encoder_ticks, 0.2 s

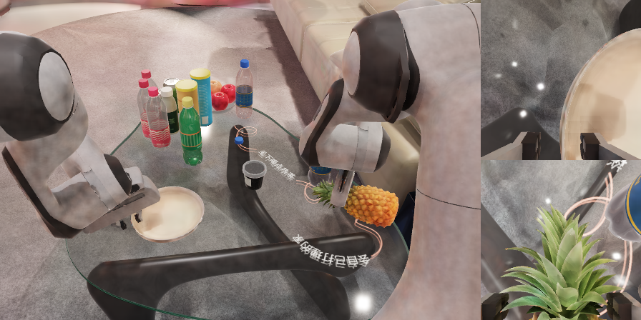R joints -2 28 -9 -126 10 153 -33, 539 -362 70, 0 0 -100, 86 -52 0, 78. L joints -1 32 -4 -128 -38 160 61, 534 199 29, 6 -25 -97, 25 -93 25, 31. Camera -114 -4 743, 77 -10 -63, -12 -99 1
2025,2364,1946,614,2161,3790,1674,78,2031,2411,2002,596,1619,3874,2736,31

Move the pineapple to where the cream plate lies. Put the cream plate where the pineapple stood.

2023,2409,1951,636,2169,3813,1682,78,2035,2430,1995,610,1614,3882,2744,33
